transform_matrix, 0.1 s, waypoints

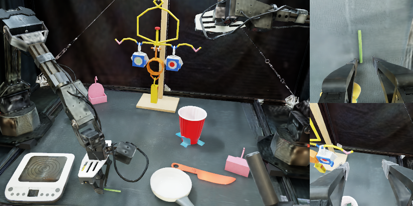R 145 -182 384, 89 9 -45, 14 -99 8, 54. L -221 102 15, -1 -21 -98, -100 5 0, 23. Camera -808 -98 618, 88 9 -47, 12 -99 4
right matrix: 0.437 0.142 0.888 0.145 0.138 -0.986 0.090 -0.182 0.889 0.083 -0.450 0.384; gripper: 0.054
left matrix: -0.045 -0.999 -0.010 -0.221 -0.978 0.046 -0.206 0.102 0.206 0.000 -0.979 0.015; gripper: 0.023

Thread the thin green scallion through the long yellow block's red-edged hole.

right matrix: 0.435 0.139 0.890 0.145 0.130 -0.987 0.090 -0.181 0.891 0.076 -0.448 0.385; gripper: 0.053
left matrix: -0.037 -0.999 -0.002 -0.216 -0.979 0.037 -0.201 0.103 0.201 -0.005 -0.980 0.010; gripper: 0.022
